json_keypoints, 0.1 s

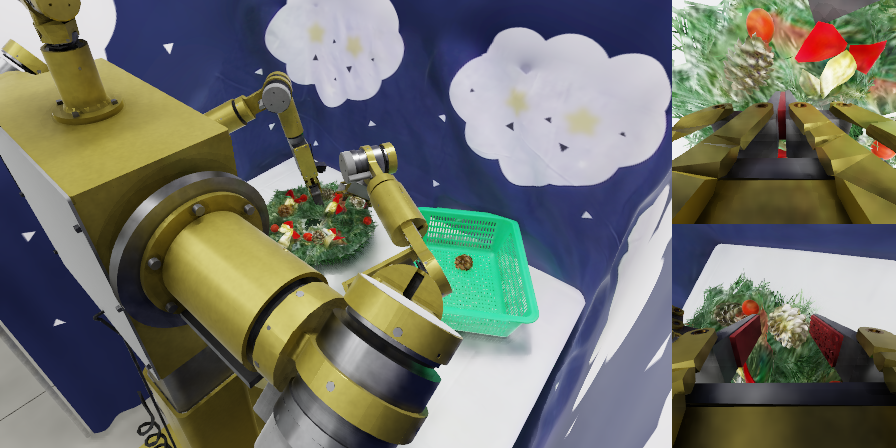R 596 106 78, 35 52 -78, 48 -81 -32, 54. L 534 191 61, 13 -23 -97, -50 -85 13, 0. Camera -141 -504 813, 56 52 -65, 68 -73 0
{"right": {"points": [553.5, 44.2, 171.3, 578.0, 136.3, 89.6, 613.5, 76.3, 65.8]}, "left": {"points": [518.3, 218.6, 177.2, 528.9, 182.8, 62.7, 538.9, 199.9, 60.0]}}

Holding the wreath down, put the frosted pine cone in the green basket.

{"right": {"points": [553.5, 43.9, 170.9, 581.3, 130.5, 86.8, 610.8, 80.7, 67.5]}, "left": {"points": [518.0, 218.8, 177.2, 528.6, 183.0, 62.7, 538.7, 200.1, 60.0]}}
